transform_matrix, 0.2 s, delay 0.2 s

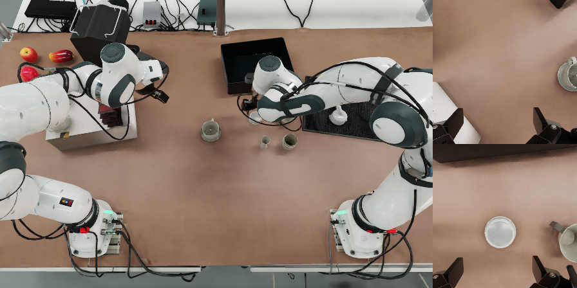R 435 -152 96, 6 -2 -100, 4 -100 2, 89. L 435 272 226, 22 -12 -97, -50 -87 0, 89. Camera -191 18 1187, 40 1 -92, 0 -100 -1
right matrix: 0.997 0.044 0.060 0.435 0.045 -0.999 -0.017 -0.152 0.059 0.020 -0.998 0.096; gripper: 0.089
left matrix: 0.839 -0.497 0.220 0.435 -0.482 -0.868 -0.123 0.272 0.252 -0.002 -0.968 0.226; gripper: 0.089

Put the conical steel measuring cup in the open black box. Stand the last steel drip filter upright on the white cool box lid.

right matrix: 0.994 0.093 0.054 0.430 0.093 -0.996 0.003 -0.204 0.054 0.002 -0.999 0.105; gripper: 0.090
left matrix: 0.799 -0.566 0.202 0.416 -0.549 -0.824 -0.140 0.205 0.245 0.001 -0.969 0.189
